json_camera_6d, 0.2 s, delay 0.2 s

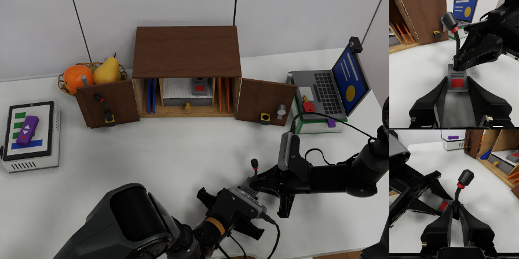R 145 122 921, -82 13 55, 24 -80 54, 15. L 116 155 928, 57 -37 74, 79 51 -36, 40. Camera 869, 0 -56 -83
{"right": {"position": [0.145, 0.122, 0.921], "rotation": [-0.512, -0.581, -0.633, 0.240, -0.804, 0.544], "gripper": 0.015}, "left": {"position": [0.116, 0.155, 0.928], "rotation": [0.243, -0.781, -0.575, 0.786, 0.506, -0.356], "gripper": 0.040}}

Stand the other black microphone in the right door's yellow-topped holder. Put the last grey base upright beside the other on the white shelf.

{"right": {"position": [0.145, 0.114, 0.909], "rotation": [-0.512, -0.581, -0.633, 0.240, -0.804, 0.544], "gripper": 0.000}, "left": {"position": [0.117, 0.155, 0.928], "rotation": [0.244, -0.781, -0.575, 0.785, 0.508, -0.356], "gripper": 0.000}}
